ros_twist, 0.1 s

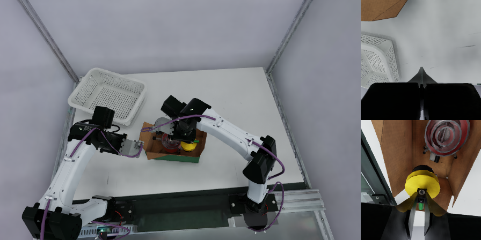R 245 -37 174, 5 19 -98, 99 -14 2, 17. L 238 253 175, 17 -25 -95, -93 29 -24, 0. Camera -85 13 959, 48 -3 -88, -6 -100 0

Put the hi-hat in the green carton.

right_twist: {linear: {x: -0.006, y: -0.014, z: -0.092}, angular: {x: 0.02, y: 0.02, z: 0.00}}
right_gripper: {position: 0.000}
left_twist: {linear: {x: 0.000, y: 0.000, z: 0.000}, angular: {x: 0.00, y: 0.00, z: 0.00}}
left_gripper: {position: 0.000}
